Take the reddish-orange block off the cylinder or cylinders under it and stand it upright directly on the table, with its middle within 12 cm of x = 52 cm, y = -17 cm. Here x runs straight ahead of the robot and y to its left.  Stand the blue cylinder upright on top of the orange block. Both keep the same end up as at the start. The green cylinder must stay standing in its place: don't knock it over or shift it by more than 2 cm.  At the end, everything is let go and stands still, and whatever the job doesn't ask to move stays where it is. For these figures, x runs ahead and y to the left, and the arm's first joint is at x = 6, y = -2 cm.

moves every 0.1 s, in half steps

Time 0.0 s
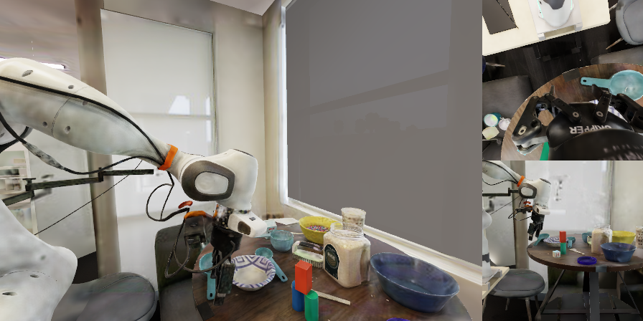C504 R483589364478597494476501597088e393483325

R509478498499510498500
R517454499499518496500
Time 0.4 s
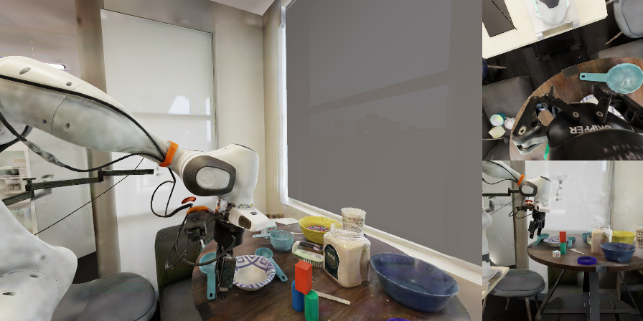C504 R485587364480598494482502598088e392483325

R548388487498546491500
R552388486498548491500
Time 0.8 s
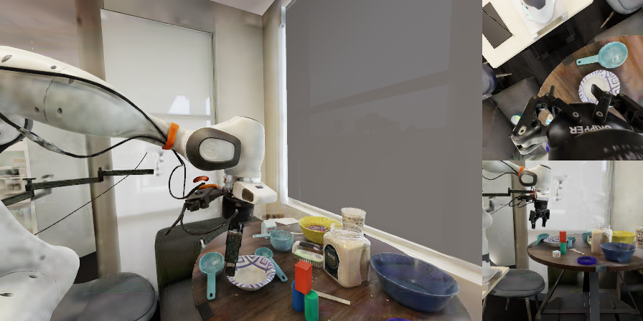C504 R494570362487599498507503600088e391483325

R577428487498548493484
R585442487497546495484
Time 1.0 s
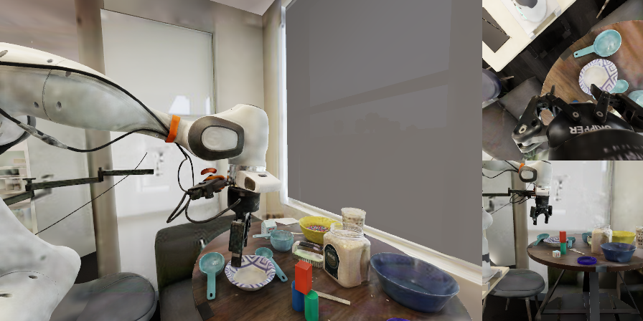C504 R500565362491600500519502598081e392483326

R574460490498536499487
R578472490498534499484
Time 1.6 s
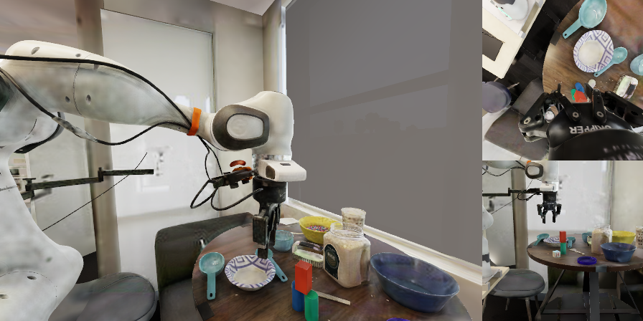C504 R516560359495600501543502590060e404483330

R598492487497532495500
R578494490497524495500
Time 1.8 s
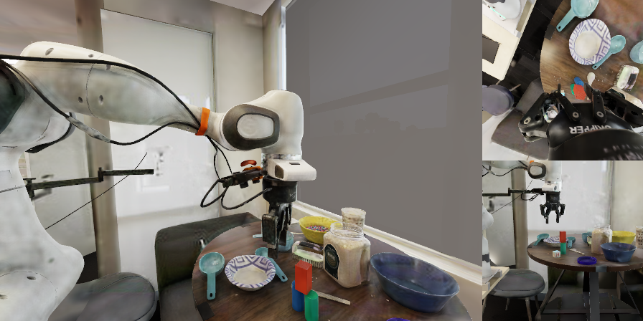C504 R522560359496600501549501587060e408483331

R570494489497520495500
R564494488497518495500
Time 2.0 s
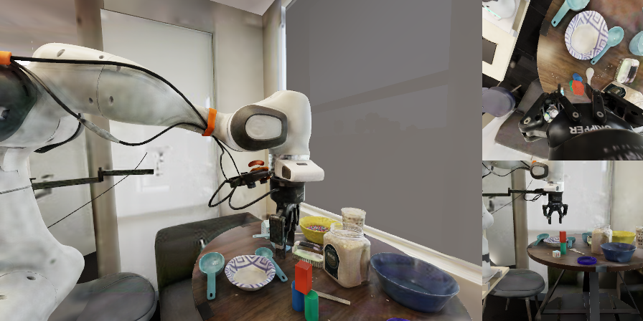C504 R526561359497600501553501585060e411483331

R558492486497518495500
R554492487497516497500
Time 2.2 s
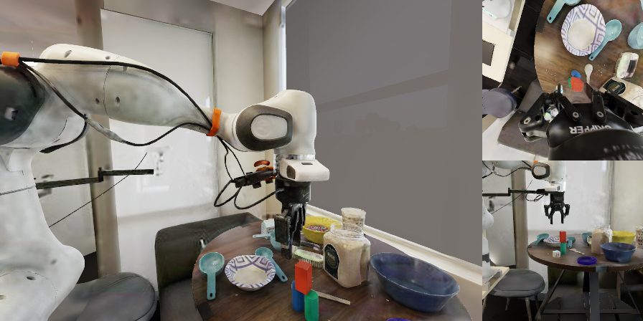C504 R528560359497600501555500583060e413483332

R548492487497514497500
R543494488497512497500
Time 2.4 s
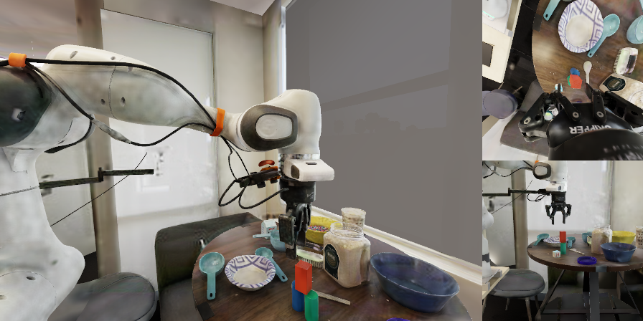C504 R531560358498600502558500581060e415484332

R539494488497510497500
R537494488497510497500
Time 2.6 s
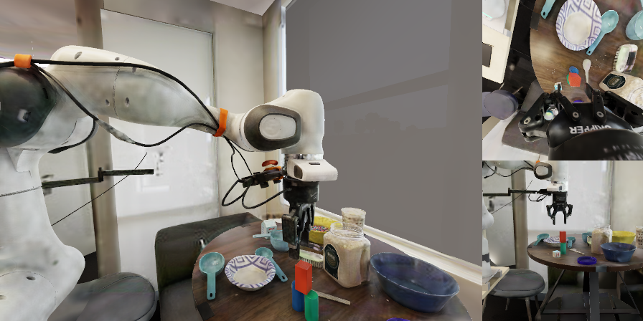C504 R533560358498600501560500580060e417484332

R535494487497510497500
R533494487497510497500
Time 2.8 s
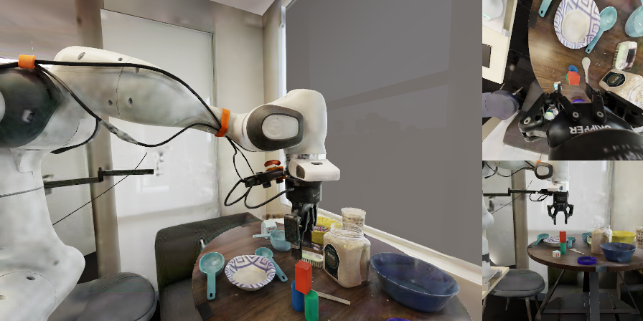C504 R535560358499600501561500579060e418484333

R527494487497506497500
R522494490497504497500
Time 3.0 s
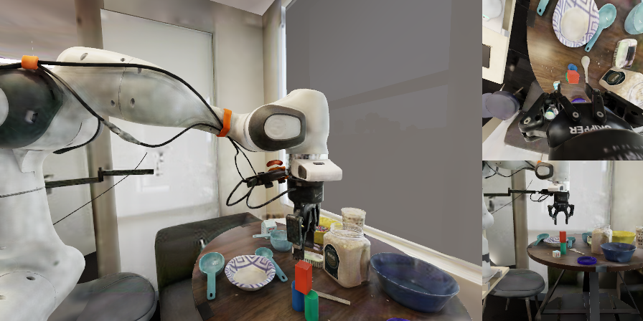C504 R536560358499600501562500578060e419484333

R517494491
R515494490
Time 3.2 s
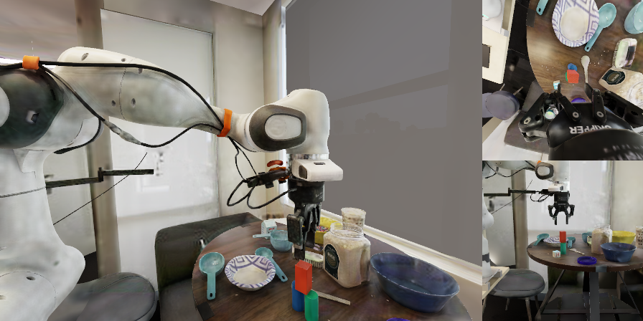C504 R536560358499600501562500578060e419484333

R514494489
R514494489
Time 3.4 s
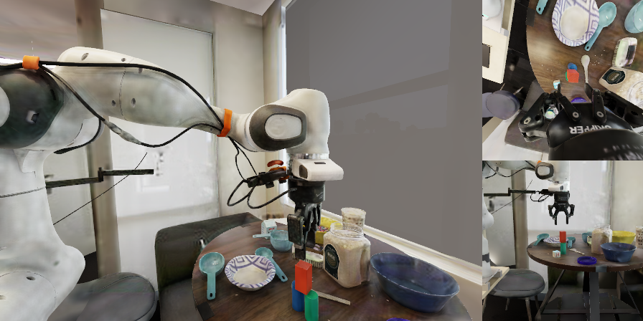C504 R536560358499600501562500578060e419484333

R513494491
R510496495
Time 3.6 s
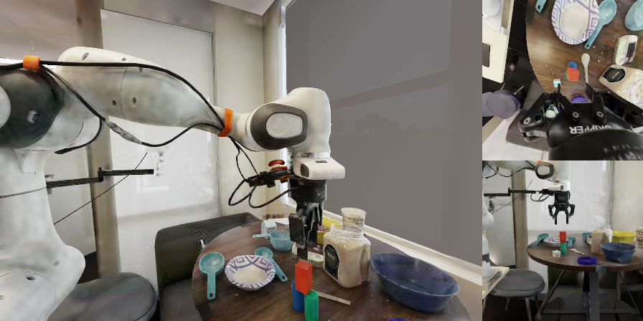C504 R537560357500600500563500578060e420484333

R504498499
hold
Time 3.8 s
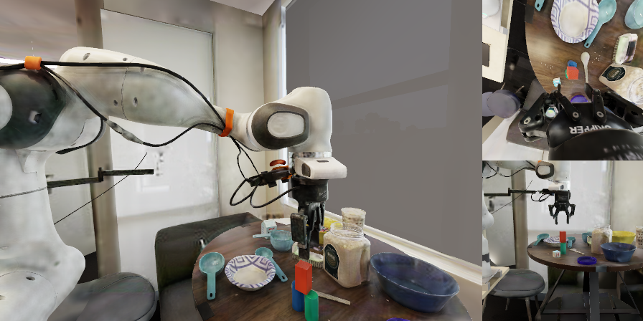C504 R538560356500600500563500578060e420485333

hold
hold
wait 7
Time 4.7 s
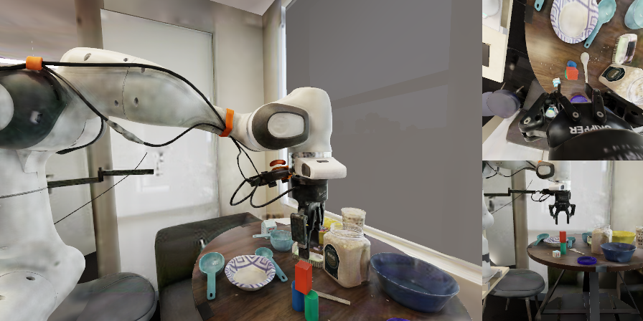C504 R538560357500600500563500578060e420485333

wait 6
R495518511500504500500
R491536522
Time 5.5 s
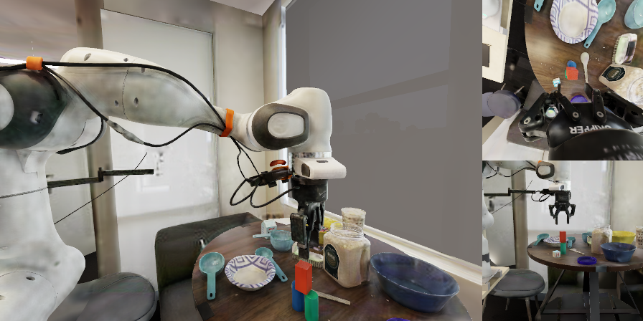C504 R538560357500600500564500577060e420485333

R490554526500506500500
R495562524
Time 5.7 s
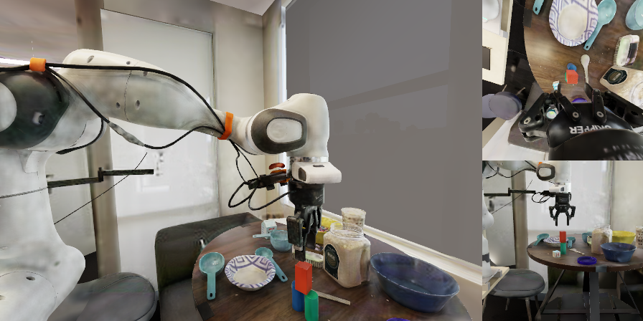C504 R536563359499600500565501576060e420485333

R501560519
R503546511
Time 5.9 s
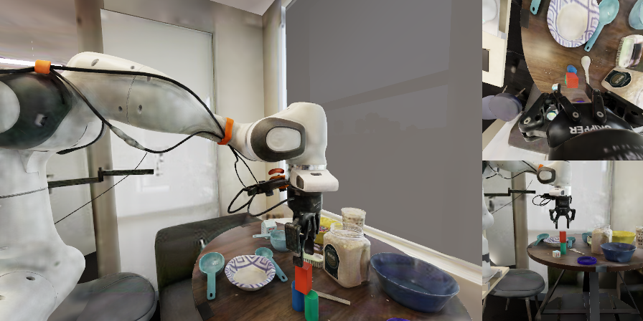C504 R536566360499600500565501576060e420485334

R506540508
R507534506
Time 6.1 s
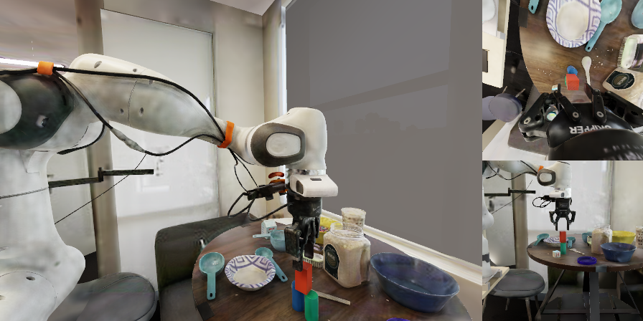C504 R536569360498600500566501576060e421485334

R507532506
R507532506
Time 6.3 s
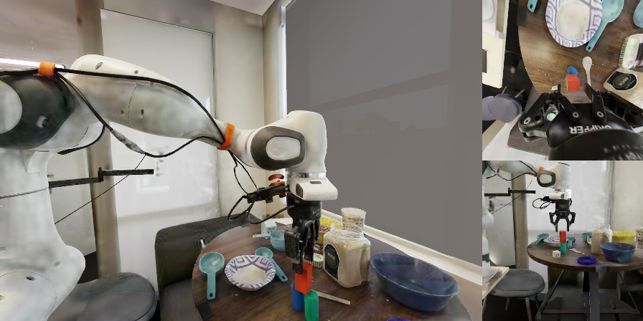C504 R536571360498600500566501576060e421485334

R507532506
R507532506
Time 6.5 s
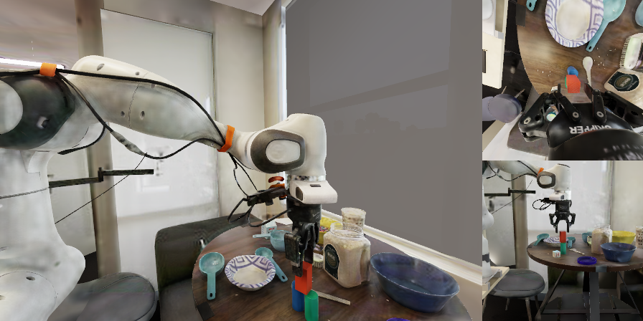C504 R536572360499600500566501576060e421485334

R507532506
R507526504
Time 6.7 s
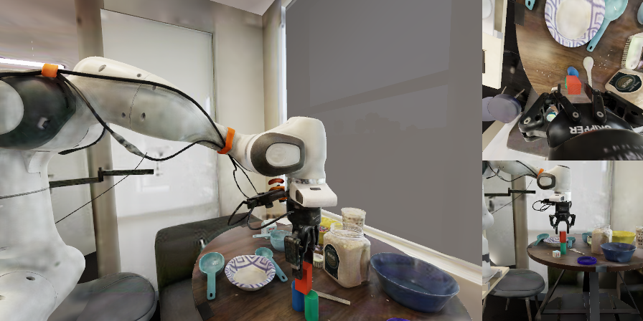C504 R536574360498600500566501576060e421485334

R507518504
R509514505
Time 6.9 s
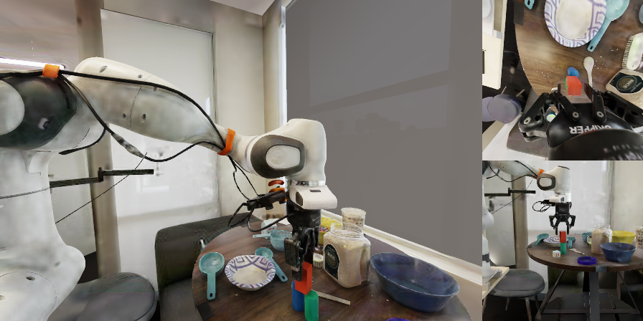C504 R535575360498600500566501576060e421485334

R509510505
R509510505
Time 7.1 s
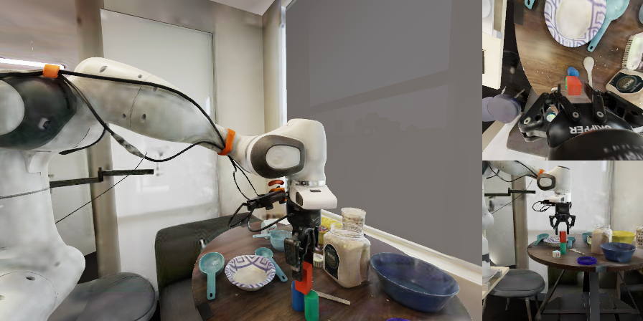C504 R536575360499600500566501576060e421485334

R509510505
R505510504
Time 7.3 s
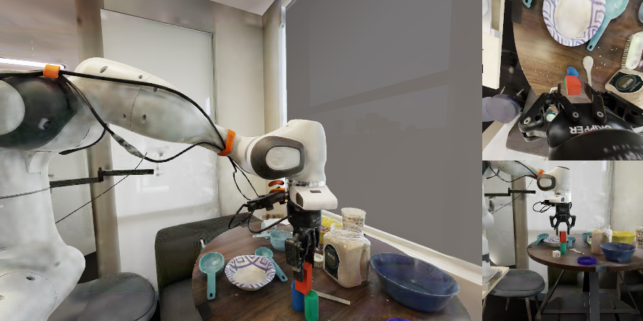C504 R536575361500600500566500576060e422485334

R503508503
R501504502
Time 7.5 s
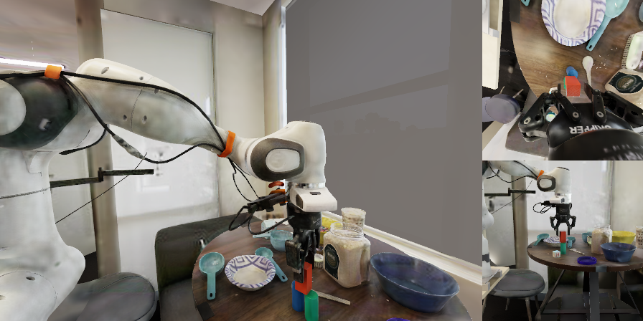C504 R537576361500600500565500576060e422485334

hold
hold
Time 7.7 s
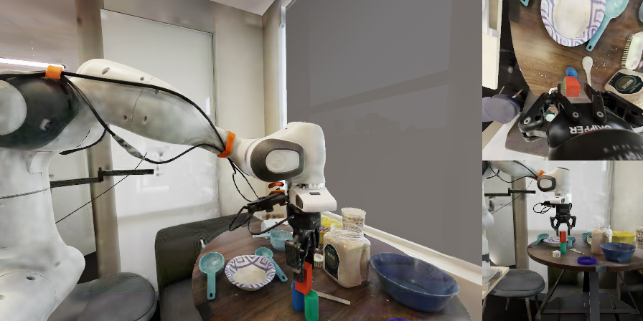C504 R537576361500600500565500576060e422485334

hold
hold
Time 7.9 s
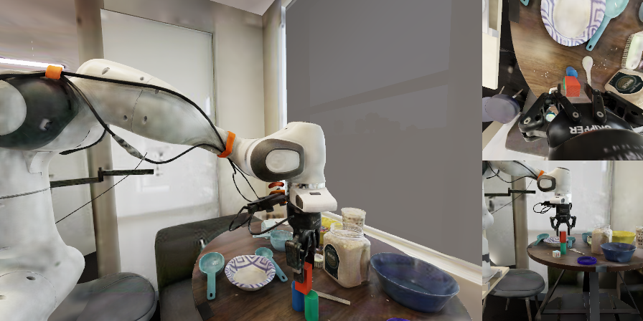C504 R537576361500600500566500576060e422485334

hold
hold
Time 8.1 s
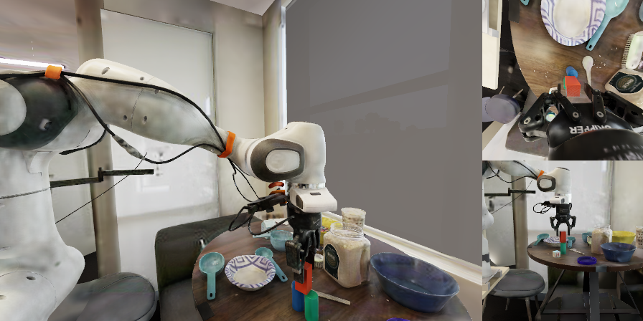C504 R537576361500600500566500575060e422485334

hold
R500498500500500500460
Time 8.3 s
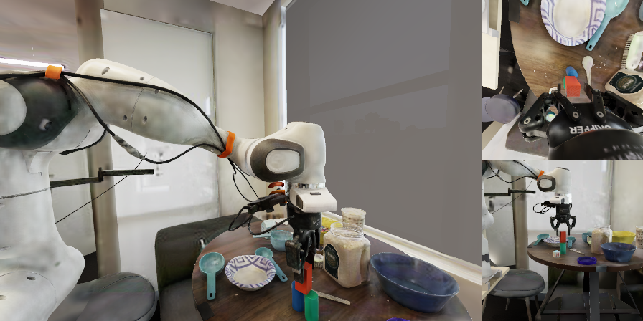C504 R537576361500600500566500575060e422485334

R500498500500500500460
R500498500500500500460
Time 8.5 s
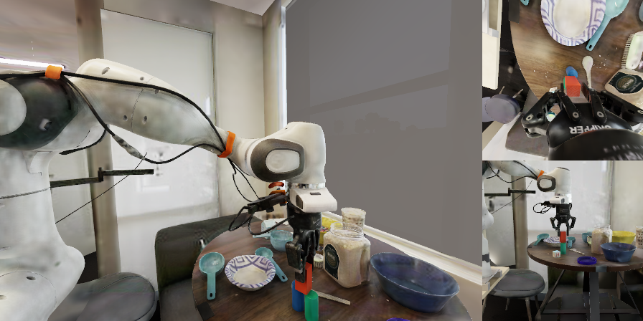C504 R537576361500600500566500575047e422485334

R500498500500500500460
R500498500500500500463
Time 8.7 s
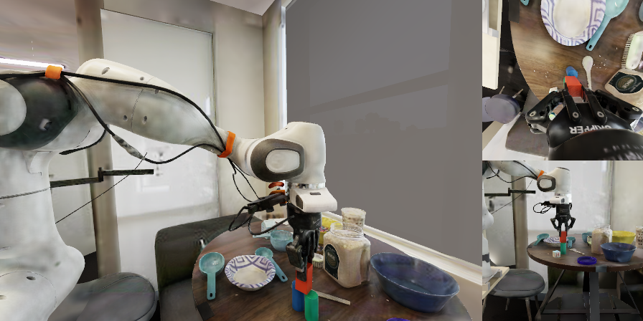C504 R537576361500600500566500575030e422485334

R500498500500500500471
R500498500500500500471
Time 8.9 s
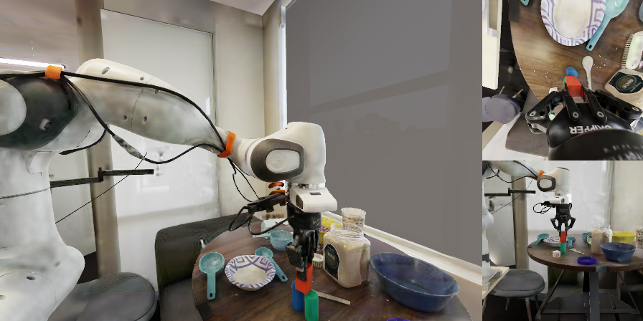C504 R537576361500600500566500575029e422485334

R500498500500500500471
R492472498
R485446495
R455448485
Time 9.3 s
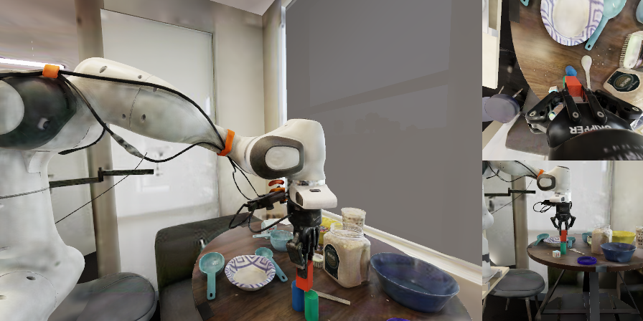C504 R537574361501600500566499575029e421485334

R424458476
R407474470
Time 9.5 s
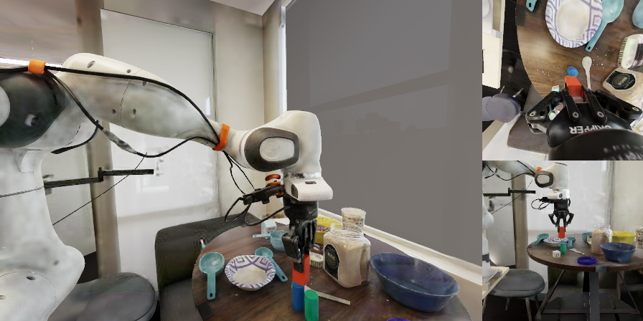C504 R535570360502600500566499575029e418484333

R401512469
R402542471
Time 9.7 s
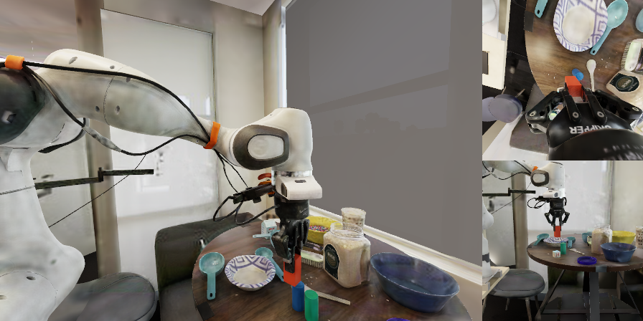C504 R529569358501600500566499575029e412483332

R410560474
R433572480
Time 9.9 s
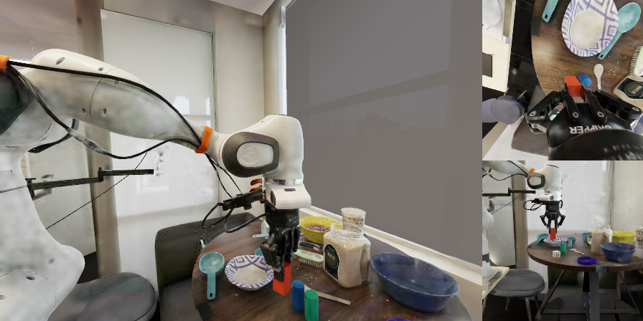C504 R522574356499600500566501575029e407483330

R451572483
R466566488
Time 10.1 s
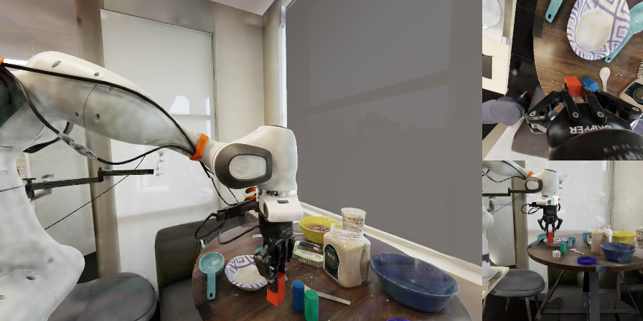C504 R519580355499600500566501575029e406483330

R474556490
R481544492
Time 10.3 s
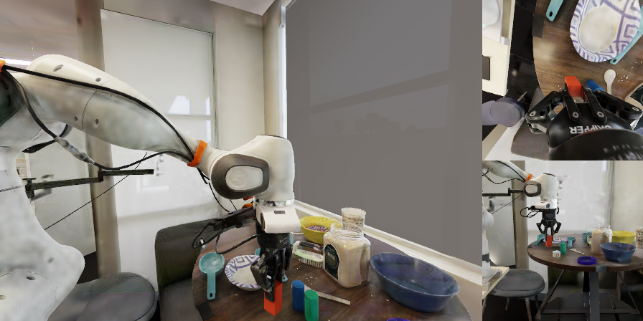C504 R517584355499600500566501575029e405483330

R487534494
R492528493
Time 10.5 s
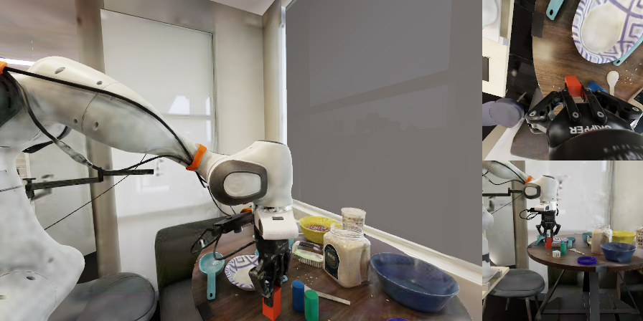C504 R517586355500600500566500575029e405483330

R493524494
R495522494
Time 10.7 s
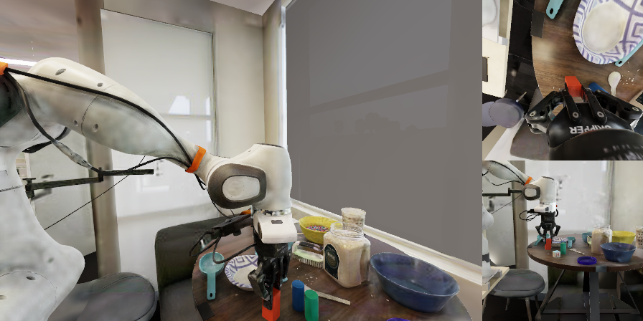C504 R516588355500600500566500575029e405483330

R497522495
R497524495
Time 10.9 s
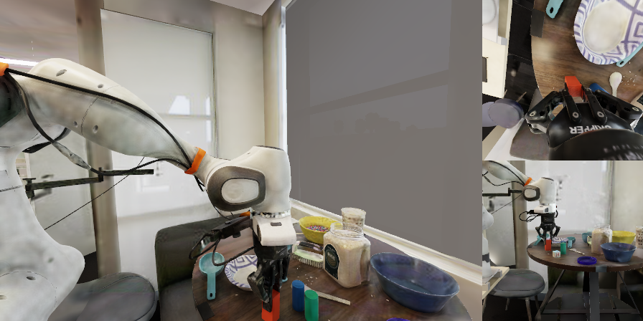C504 R516589355500600500566500575029e405483330

R499522496
R499518496
